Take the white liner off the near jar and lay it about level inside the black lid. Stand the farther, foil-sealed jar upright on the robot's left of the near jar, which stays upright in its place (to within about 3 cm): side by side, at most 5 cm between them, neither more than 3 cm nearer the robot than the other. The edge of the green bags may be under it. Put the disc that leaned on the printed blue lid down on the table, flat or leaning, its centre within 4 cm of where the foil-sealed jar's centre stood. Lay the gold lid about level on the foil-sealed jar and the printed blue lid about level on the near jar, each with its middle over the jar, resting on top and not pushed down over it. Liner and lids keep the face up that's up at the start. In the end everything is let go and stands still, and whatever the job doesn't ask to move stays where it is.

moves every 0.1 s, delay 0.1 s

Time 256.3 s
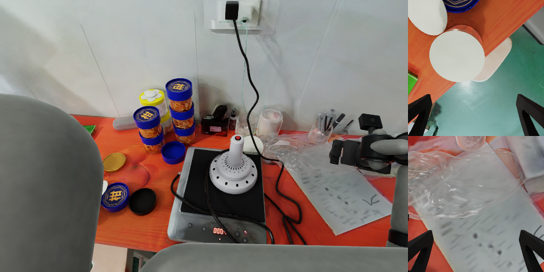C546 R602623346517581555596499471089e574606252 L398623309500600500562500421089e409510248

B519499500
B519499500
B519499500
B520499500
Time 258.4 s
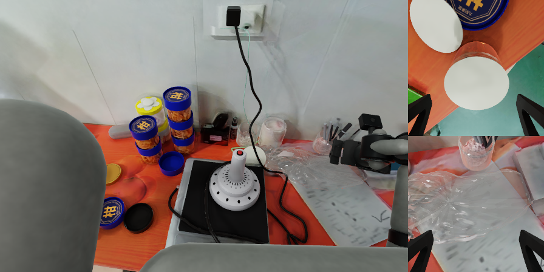C545 R608622343518581555595499470089e579606250 L403634304500600500560500420089e413514250

L497509496
L496507496
L496507497
L496509497
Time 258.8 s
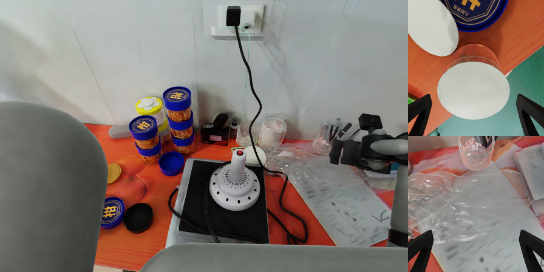C545 R608622343518581555595499470089e579606250 L403637303500600501560500420089e412517252

L497510497
L496509498
L496507498
L496504498
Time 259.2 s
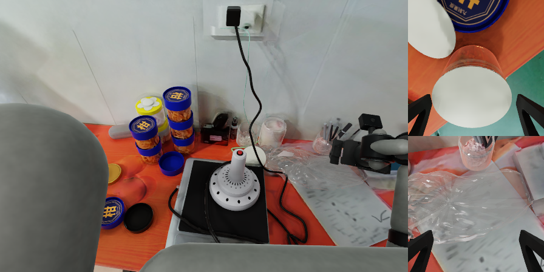C545 R608622343518581555595499470089e579606250 L403640303501600500560500420089e412519253

L496502499
L496501499
L496501498
L496500498
L496500499
L497500499
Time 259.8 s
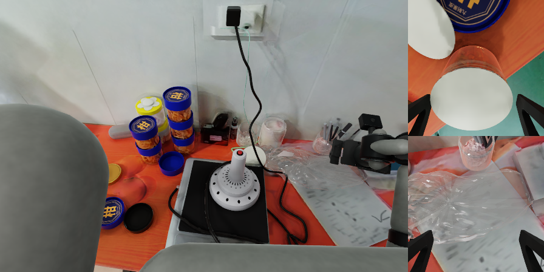C545 R608622343518581555595499470089e579606250 L403641302500600500560500420089e412519253

L498500499
hold
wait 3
L500499500500500500495
L500499500500500500495
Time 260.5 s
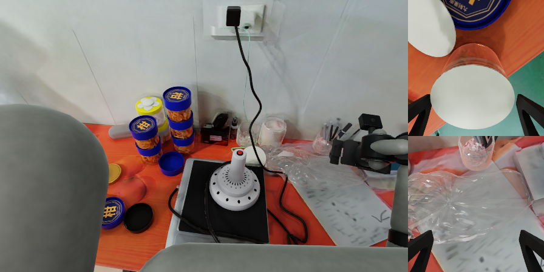C545 R608622343518581555595499470089e579606250 L403641302500600500560500420088e412519253

L500499500500500499495
L500499500500500500495
L500500499499500500495
L500499499499500500495
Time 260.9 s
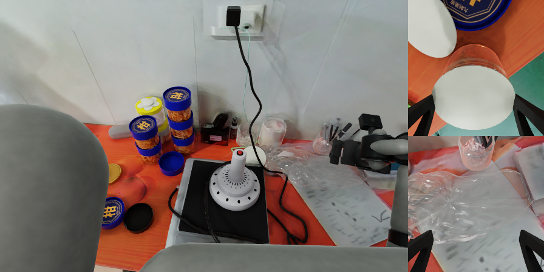C545 R608622343518581555595499470089e579606250 L403641302500600501560501420080e412519253

L500499499499500500495
L501500499500500500495
L501500499500500500495
L501499500500500499495
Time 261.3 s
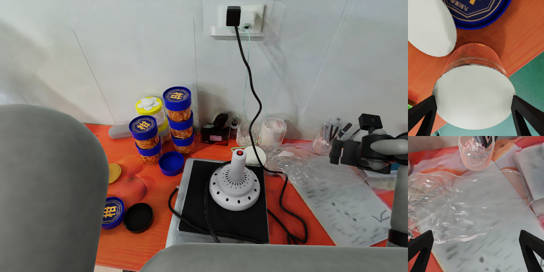C545 R608622343518581555595499470089e579606250 L402641302500600501560501420077e412519253

L501499500500500499508
L504489501
L508478502
L522478509501502500500
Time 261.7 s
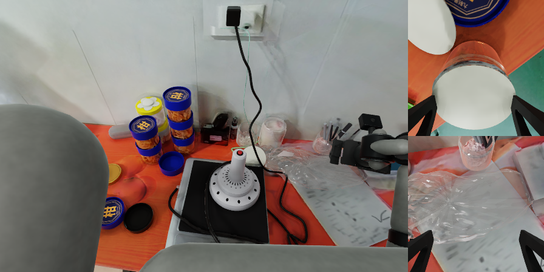C545 R608622343518581555595499470089e579606250 L402639302499600500561500421077e412519253

L538485515501503499500
L545492514501503498500
L545498516501503498500
L544501516501503498500
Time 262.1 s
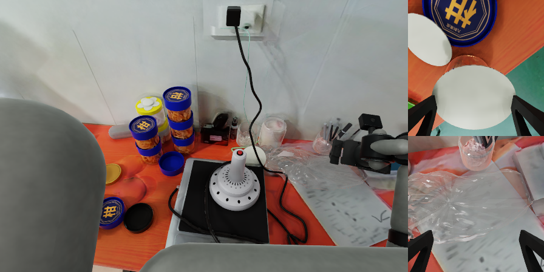C545 R608622343518581555595499470089e579606250 L412635305498600499560500420077e412517252

L546504516502504497500
L546503517502504498500
L544503516501503498500
L547502518502503498500
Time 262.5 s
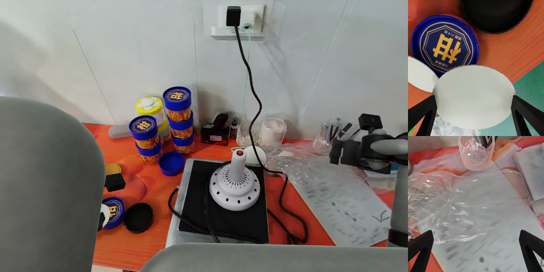C545 R608622343518581555595499470089e579606250 L426637308498600498558500418077e412523257

L544507518502503498500
L543513515502504497500
L536514512502503498500
L524517506
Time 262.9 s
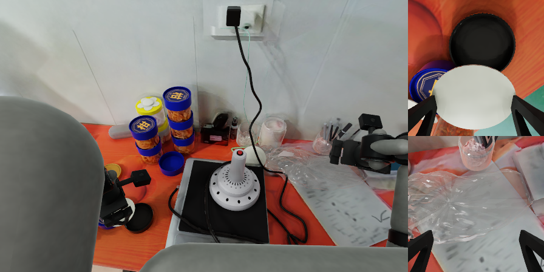C545 R608622343518581555595499470089e579606250 L441641313500600500555500416077e412532263

L514517506500501499500
L506517504
L504513504
L503510505
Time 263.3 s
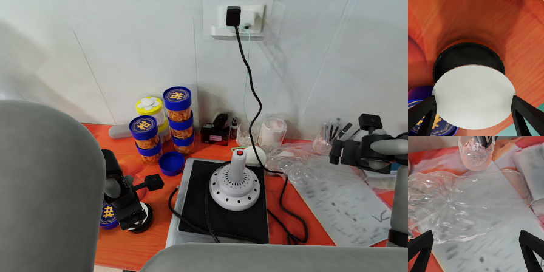C545 R608622343518581555595499470089e579606250 L447648314502600499554498416077e413539267

L500506505
L499505504
L498505504
L497506504
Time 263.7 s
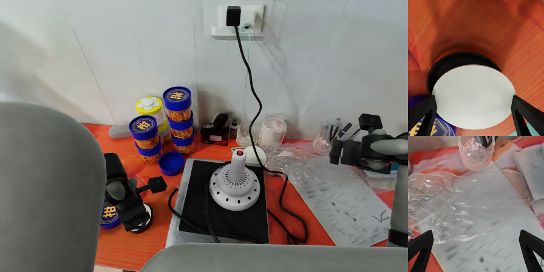C545 R608622343518581555595499470089e579606250 L448651314502600499554498416077e413542269

L498507504
L498506505
L499503505
L499500505
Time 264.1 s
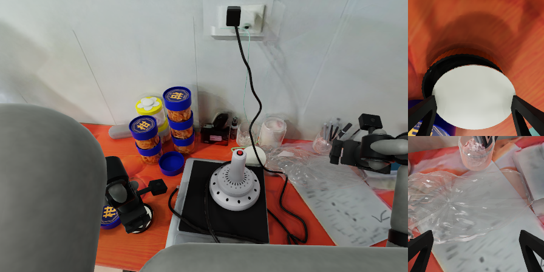C545 R608622343518581555595499470089e579606250 L448654314501600498554498416077e414544269

L498499506
L498499506
L498499505
L498499503
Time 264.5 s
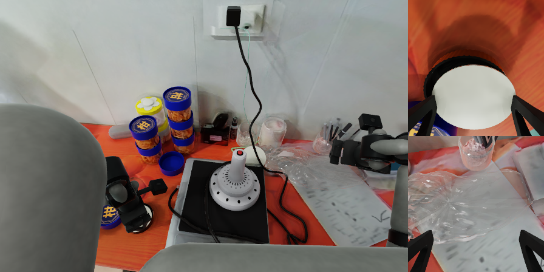C545 R608622343518581555595499470089e579606250 L448654314501600499554499416077e414545269

L499499502
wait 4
L500499502
L499499504
L500499503
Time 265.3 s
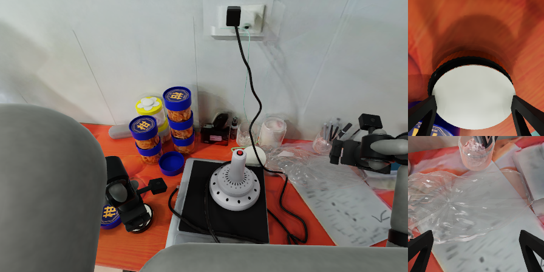C545 R608622343518581555595499470089e579606250 L448654315501600500554500416077e414545269

hold
hold
hold
hold
L501499499500501500514
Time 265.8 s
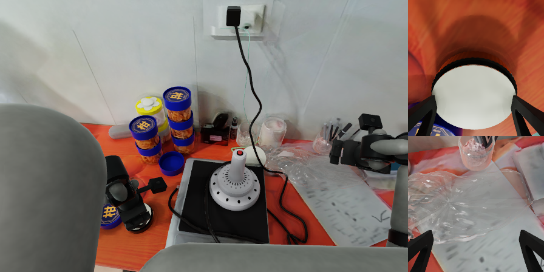C545 R608622343518581555595499470089e579606250 L447654316500600500554500416077e414545270

L501499499500501500514
L501500499499500500509
hold
hold
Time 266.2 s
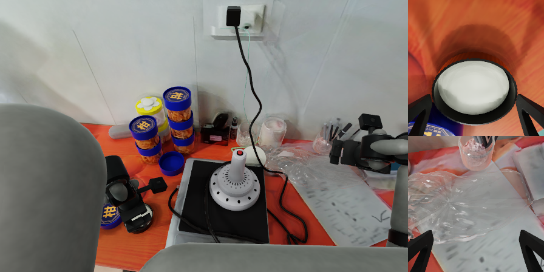C545 R608622343518581555595499470089e579606250 L448654316501600500553500415089e414545270

L499499499
L493483501501500499500
L488468503
L475460509504501496500
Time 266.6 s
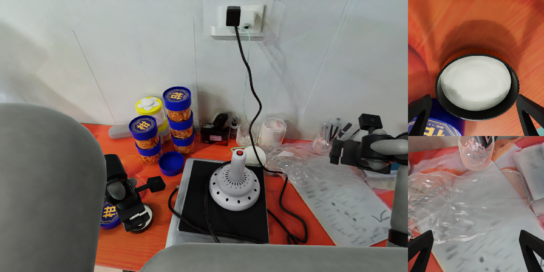C545 R608622343518581555595499470089e579606250 L444651317500600501554501416089e414542268

L472464511505501492500
L465474509504500494500
L465482510504500496500
L466488510504500497500
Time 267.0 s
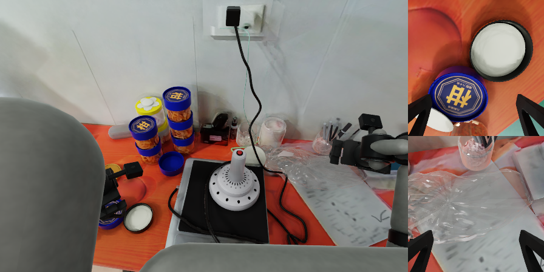C545 R608622343518581555595499470089e579606250 L434640320510599505553499415089e411529262

L462491508503500497500
L462493509503500497500
L464495508503500497500
L466497506502500496500
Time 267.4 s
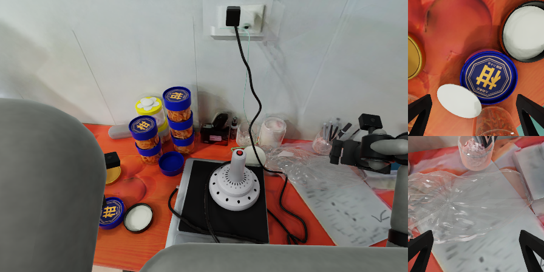C545 R608622343518581555595499470089e579606250 L420636326515598510553500415089e411525259

L464497507502500496500
L464496507503500497500
L466496506503500496500
L467497506502500495500
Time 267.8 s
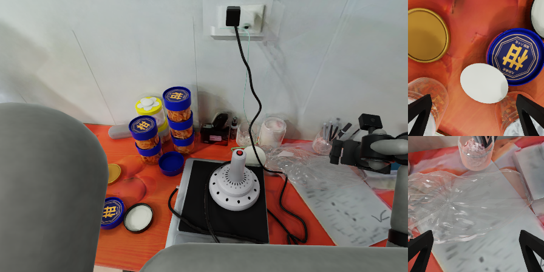C545 R608622343518581555595499470089e579606250 L406634330521597514553501415089e411525259

L467497506502499496500
L471499508503499495500
L473500508503500494500
L475501506502500495500
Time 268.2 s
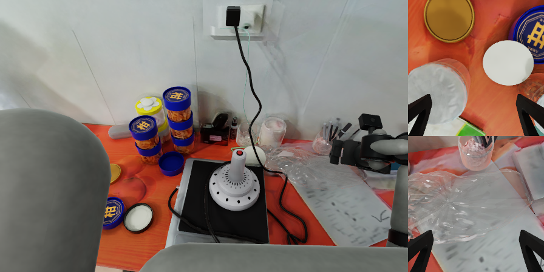C545 R608622343518581555595499470089e579606250 L392632334525595517553501415089e410529261

L485502504501500496500
L491506504501500496500
L491507505501500497500
L490507503
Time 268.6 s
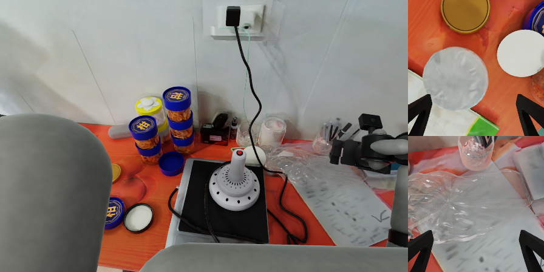C545 R608622343518581555595499470089e579606250 L384632337530593520554500416089e410535264

L493507502501501498500
L495506502
L495506500
L496505500
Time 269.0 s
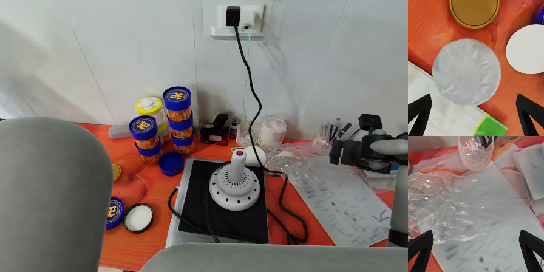C545 R608622343518581555595499470089e579606250 L380633338532592521554501416089e411540266

L495504502501500499500
L495505501
L498505499
L501504499
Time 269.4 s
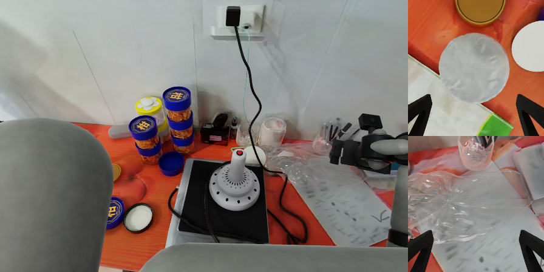C545 R608622343518581555595499470089e579606250 L378634339532592522554501416089e411543268

L501501499
hold
hold
L501501499
hold
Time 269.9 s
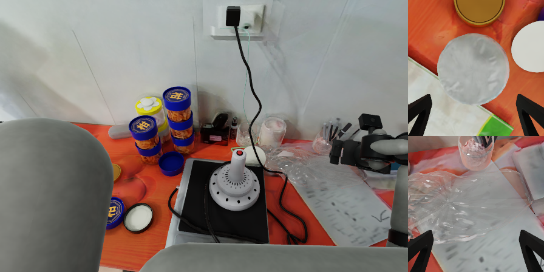C545 R608622343518581555595499470089e579606250 L378635339533592522554501416089e411544268

hold
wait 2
L500509501
L500517502
L503518501
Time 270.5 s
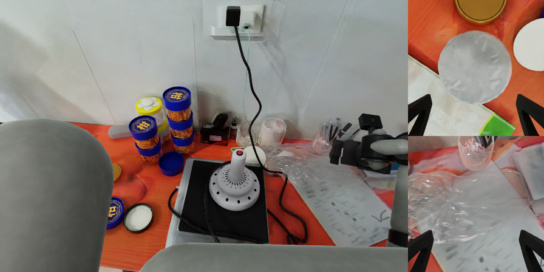C545 R608622343518581555595499470089e579606250 L377636340532592522554502416089e411545269

L505516500
L502511501
L501509501
L502510500
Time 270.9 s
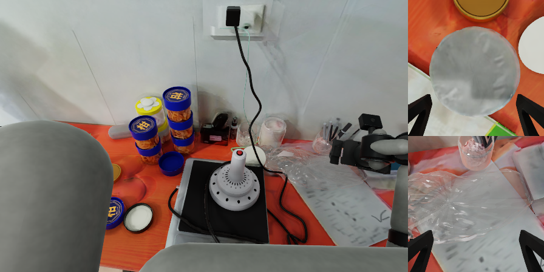C545 R608622343518581555595499470089e579606250 L378642340532592522554501416089e413551270

L502508500
L504506501
L505504503
L505503504
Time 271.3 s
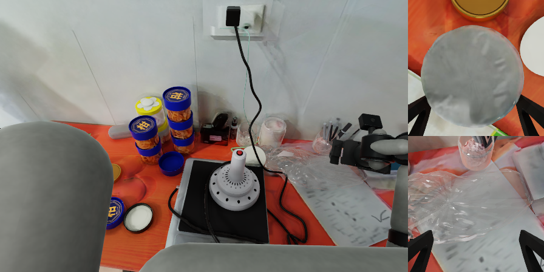C545 R608622343518581555595499470089e579606250 L379645340533592521554501416089e414553271

L504502504
L502500504
L502500503
L501500502
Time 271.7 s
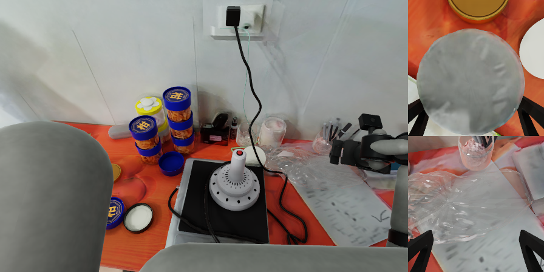C545 R608622343518581555595499470089e579606250 L380646340533592521553500415089e414554272

L501499503
L501499503
L501499503
L502499502
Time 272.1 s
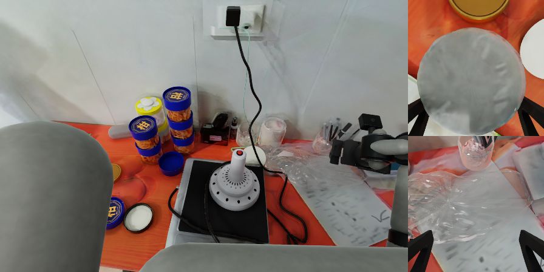C545 R608622343518581555595499470089e579606250 L380646340533592521554500416089e414554272

L501499502
hold
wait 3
L500498500500501499494
L500499500500501499494
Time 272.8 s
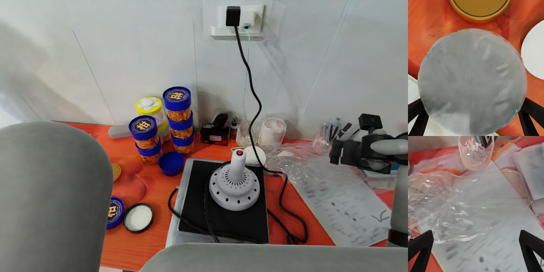C545 R608622343518581555595499470089e579606250 L380646341533592521554500416088e414554272

L500499499500500500488
L497500496499499500488
L498499498499500500494
L499499500500500500494
